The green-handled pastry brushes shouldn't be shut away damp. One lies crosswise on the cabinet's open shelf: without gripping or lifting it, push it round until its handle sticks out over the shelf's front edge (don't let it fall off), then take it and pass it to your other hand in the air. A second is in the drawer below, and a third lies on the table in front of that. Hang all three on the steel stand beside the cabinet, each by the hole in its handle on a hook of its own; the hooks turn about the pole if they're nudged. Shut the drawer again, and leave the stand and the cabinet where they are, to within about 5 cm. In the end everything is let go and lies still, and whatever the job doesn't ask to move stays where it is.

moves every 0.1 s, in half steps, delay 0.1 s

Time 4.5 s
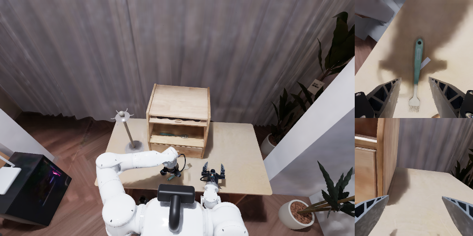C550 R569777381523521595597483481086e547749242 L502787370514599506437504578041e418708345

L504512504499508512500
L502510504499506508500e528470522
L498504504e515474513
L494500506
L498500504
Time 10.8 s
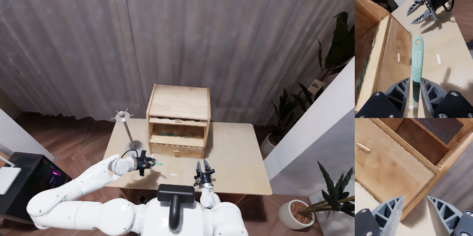C550 R546776387485502599575435512037e565750248 L470756373564567538501549413012e380688291

R457498511510476471500 L496498506439432463490
R457500511508476471500 L498496506439432461490
R465500511506480475500 L475476508470454474490
R473500508507484481500 L451458512501476492490
R472502506507486481500 L447446514512478493490e501488430
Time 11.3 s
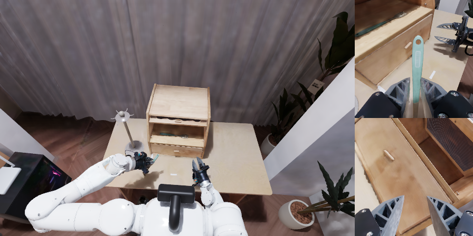C550 R536776389466501594554418520037e572751254 L466754374562566543557500418012e379688287

R482502505503490488500 L467460511510486495490e501482458
R482498505503490490500 L464468505506486496490
R476500506505486484500 L455456509508482493490
R472500506507484481500 L445448512510480493490
R482500505505490488500 L467462511508488495490
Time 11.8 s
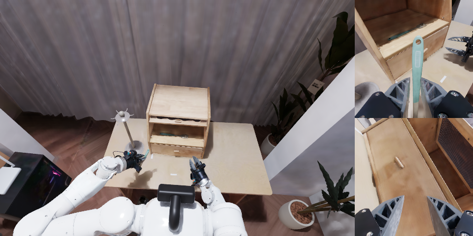C550 R530776391456502590539411521037e575751259 L454744376557560557570501429012e380686272

R482500505503490488500 L465464513510486495490
R474502506505486484500 L453454516511480491490
R473500508507484481500 L441450519511476491490
R484500503503492488500 L467466513508486495490
R484500503503492488500 L467468517508488495490e507490483
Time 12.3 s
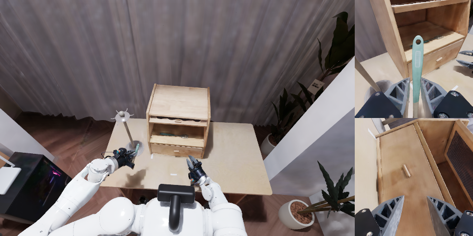C550 R525776392447504585526406521037e578751263 L443736379550553568580501440012e383687261

R474502504505486482500 L452460522510482493490e508490479
R473500508506484479500 L438462525512476495490
R473498508507484481500 L438462527512476493490
R473500508507484481500 L438462529511476491490
R475500508505484482500 L442466529510478493490
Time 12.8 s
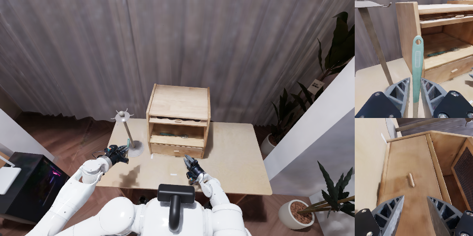C550 R519776393439509579509402518037e581751269 L432728383541545579589500454012e385686256

R484500505503490488500 L463478519508486497490
R488500503503494492500 L469480516506488498490
R486502501503492490500 L469480516506488496490
R486500503503492490500 L469480516506490496490
R490500505501494492500 L475482512506492498490e500492500
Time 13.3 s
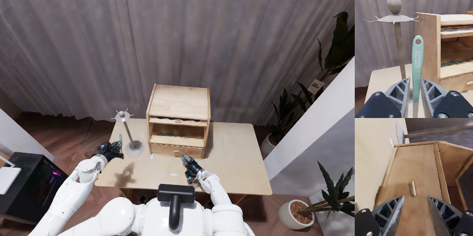C550 R514776395433514573495401515037e583751274 L421722388530539587595498468012e386688255

R492502503502496494500 L479484512506492498490e500492500
R494500500502496496500 L483490509504494498490
R494502500502496496500 L483490507504494498490
R494502502502496496500 L485488507504494500490
R494502500502496496500 L485488509504494500490
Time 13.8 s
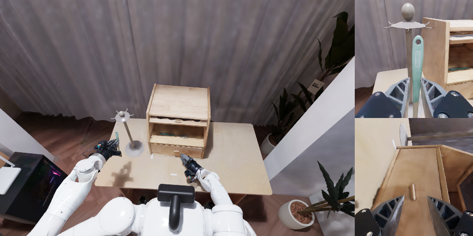C550 R512776395431516571490401513037e584750276 L417720390526536590596497473012e386687255

R496500500500496496500 L487488509504496498490
L490490505
L496492504
L498492504
L496492502
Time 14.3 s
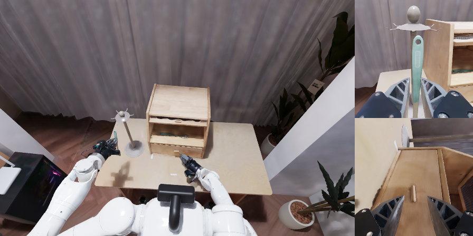C550 R511776395430517569488402513037e584750277 L415720391524535591597497476012e386687255

L496494502
L498494502
L498494502
L500496502
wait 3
R488504521 L499494514
R477506538 L500488526
R477504536 L500490522
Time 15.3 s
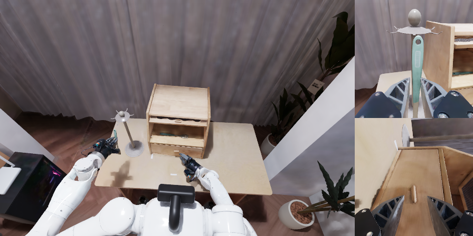C550 R511777397430518569488402513037e583751278 L415718393524534591597497476012e385687256

R482504529 L499494516498498498490
R484504525 L499498514
R486504521 L501498514
R487504517 L501500510
R489502515 L501500508
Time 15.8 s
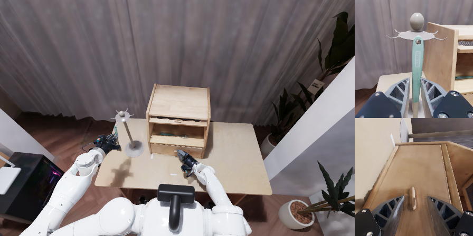C550 R506778404430518569488402513037e578752286 L415716398524534591597496476012e383688261

R489502513 L499502508
R489502511 L501504510
R491500513 L501506510
R495498514 L503506508
R501496514502504500464 L500506504
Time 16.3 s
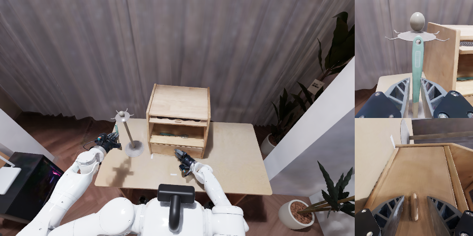C550 R502779406429518568488402513037e576753288 L415717400524534591597496476012e382688264

R505494514502504500464 L500504502
R509498511502504498478
R511490511504504500492
R509490509502504502492
R509490509502504502492
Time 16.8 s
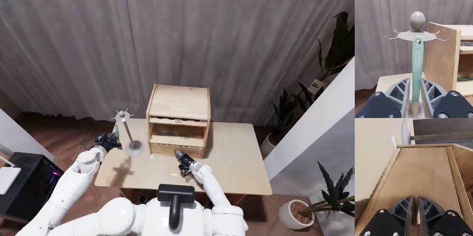C550 R501780406429519568487402514009e575753289 L415717400524534591597496476012e382688264

R509490509
R509490509
R509490509
R509490509
R509490509
R509490509
R509490509
R509490509
R509490509
R509490509
R509490509
R509490509
R509490509
R509490509 L502504504
R509490509 L503506510
R509490509 L503506512
R509490509 L503506512
R507492510 L503508512
R507492510 L503508512
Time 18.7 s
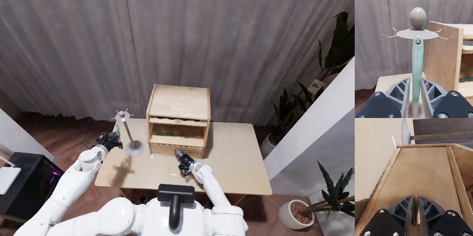C550 R501780406429519568487402514009e575753289 L416719403524535591597496476012e381687267

R509492509 L502504506
R509492509 L503504508
R509492509 L503504512
R507492510 L503504508
R507492510
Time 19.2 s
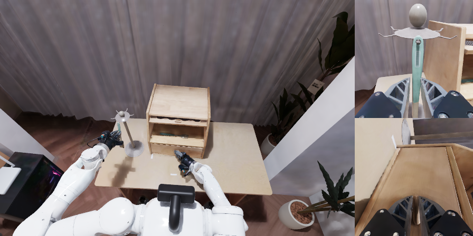C550 R501780406429519568487402514009e575753289 L417720405524534591597496476012e381687270

R509490509
R509490509
R507492510
R507492510
R509492509
R509492509
R509492509
R507492510
R507492510
R509492509
R509490509
R507490510
R507492510 L508500501508492499490
R509492509 L516502505514484499490
R509492509 L532506502514486497490
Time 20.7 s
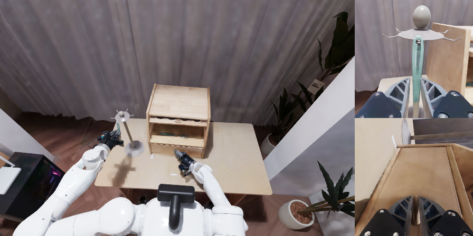C550 R501780406429519568487402514009e575753289 L416719406518530594598496482012e381687272

R509492509 L532506504514486497490
R504494498 L530506504514484499490
R501496484 L531504506514484499490
R499498462 L524504502506494498490
R498498446 L514504497
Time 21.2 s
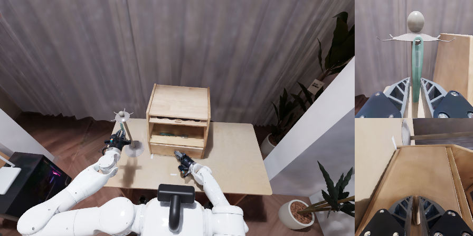C550 R501780405430519569487402513009e575753287 L421720408504518598600497497012e380687279

R497498436 L504500498500500500523
R497498430 L504500498500500500523
R498498450 L504500500500500500517
R498498450 L504500500
R497498438
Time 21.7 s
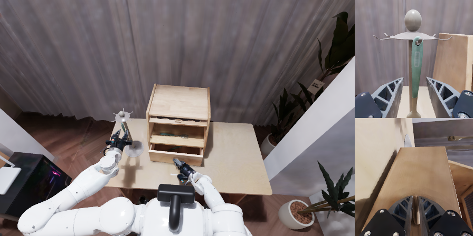C550 R500780389430518569488402513009e580752274 L423720408504517598600496497033e379687279

R498498448
R500498450 L500504480
R499498438 L501508458
R498498450 L499508464
R498498450 L516514475494514502500
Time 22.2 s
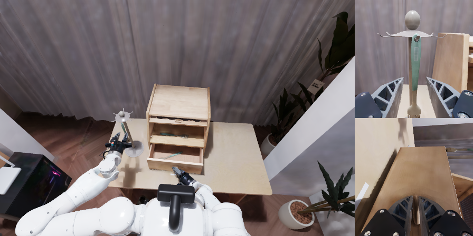C550 R498780374430518569488402513009e583749263 L423721403504517598600496497033e380687275

R499498438 L530520478488526507500
R498498448 L519516485490518507500
R498498450 L519514485492518507500
R497498438 L531522480488526507500
R496498446 L517516485490518507500
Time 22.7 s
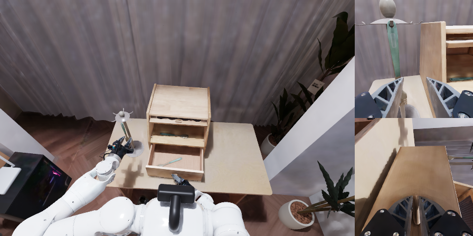C550 R498780363430518569487402513009e586745255 L430725398520525595598499480033e381686269

R497498458 L517516485490520507500e502486496
R497498458 L530524478487530509500e500484500
R498498472 L532528475483530511500
R499498490 L534528475483530511500
L540528473485530513500
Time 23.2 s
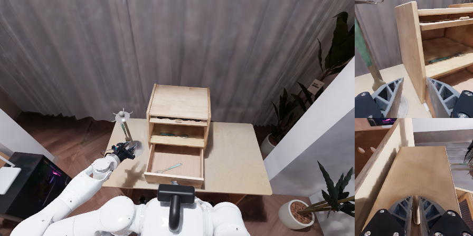C550 R497780351430518569488402513009e588740248 L440732391542540581588502453033e381684269

L538530473485530513500
L542530471483530513500
L542530473481528515500
L542528475483526515500
L535524479487520513500
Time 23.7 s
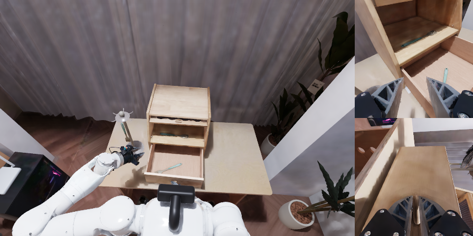C550 R497780351430518569488402513009e588740248 L452741382556558559571502430033e380684276

L527520482489516511500
L513510491494510504500
L510506495496506504500
L512510493494508506500
L515510491494510504500
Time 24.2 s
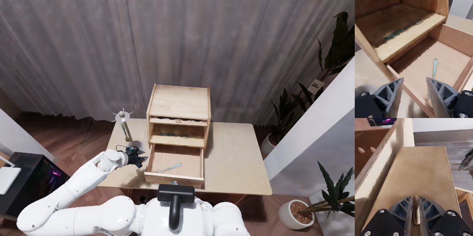C550 R497780351430518569488402513009e588740248 L458745378558567547562501422033e379685282

L510508495496506504500
L506506498496504504500
L508506495496506504500
L508506495496506504500
L508506497496504504500
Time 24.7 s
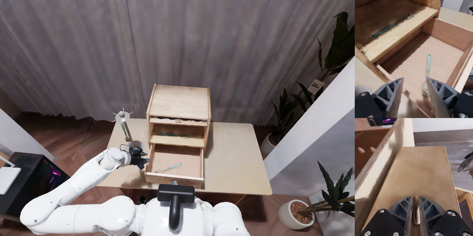C550 R497780351430518569488402513009e588740248 L461747376558570541557500418033e379685286

hold
hold
L496498504
L496498504
hold
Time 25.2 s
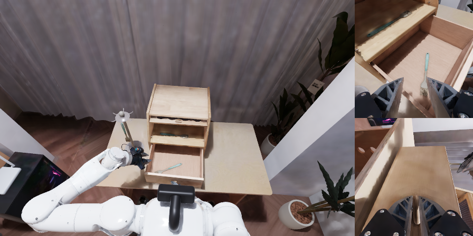C550 R497780351430518569488402513009e588740248 L462748375558572538555500417033e379686289

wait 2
L524516504495504510507
L551530506489508519507
L550522504491508515500
L545524509491506517500
L553532510490506521500
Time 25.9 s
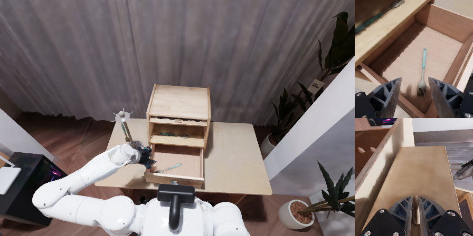C550 R497780351430518569488402513009e588740248 L469753376552579532552500415040e381688300

L549524506491506515500
L543530509491506515500
L545540513490506521500
L543536507491506517500
L539544507491506517500
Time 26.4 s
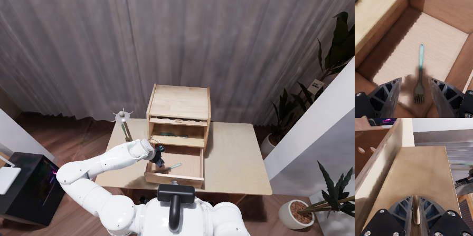C550 R497780351430518569488402513009e588740248 L482762379537590521547502412040e392691325

L537552507489506519500e564476577
L535544509489506519500
L515526511495502510500
L511522509497502508500
L515526507495502510500e541478533
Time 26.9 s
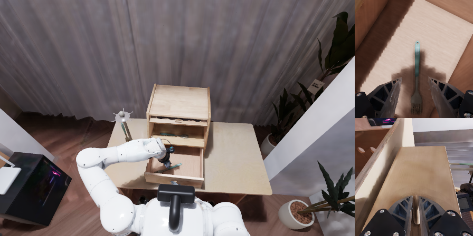C550 R497780351430518569488402513009e588740248 L490772381525596513543501410040e405688340

L516524505495504508500e545472533
L509518509499502508500
L506516506498500506500
L508514501496500504500
L506514500496500504500e531470516
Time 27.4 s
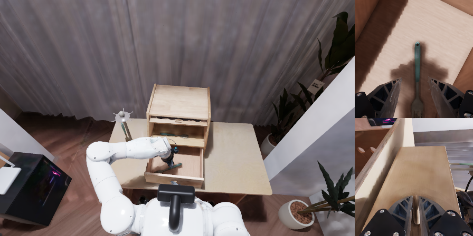C550 R497780351430518569488402513009e588740248 L494776382519598510541501409040e414685346

L508514499496502504500e535460517
L503510508498502506500
L500510504
L500506500e514482505
L500504498e510482503
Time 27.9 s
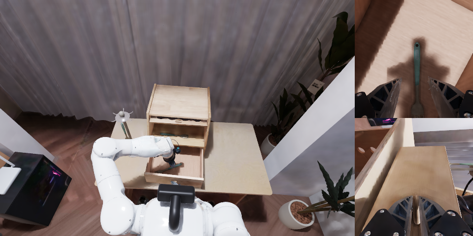C550 R497780351430518569488402513009e588740248 L496779382517598507540500408040e420681349

hold
hold
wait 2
L504528500500500500492
L506550500500500500492
L506556496
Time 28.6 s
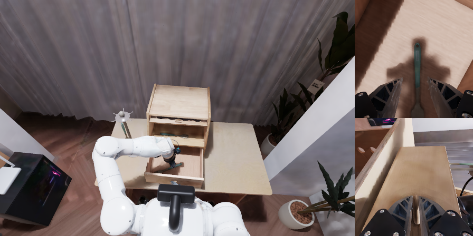C550 R497780351430518569488402513009e588740248 L496782383517598507540500408035e422680350

L504532498e529490512
L504526500e531480510
L498524506
L500526502
L502522498
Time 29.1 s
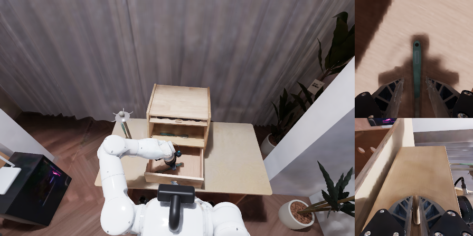C550 R497780351430518569488402513009e588740248 L497791383516598507540500408033e428681353

L504518498e521496506
L502516498e523490506
L500512502
L500514504
L504514502
